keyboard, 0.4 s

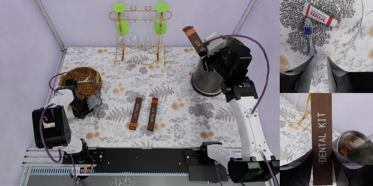R 273 573 522, -30 23 92, 84 -39 37, 34. L -323 923 393, 22 98 5, 37 -3 -93, 24. Camera 943, 0 86 50, 100 1 0

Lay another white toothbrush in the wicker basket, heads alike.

R> d63 r16 w33 i15 e11 j10 x10 L> s1 x24
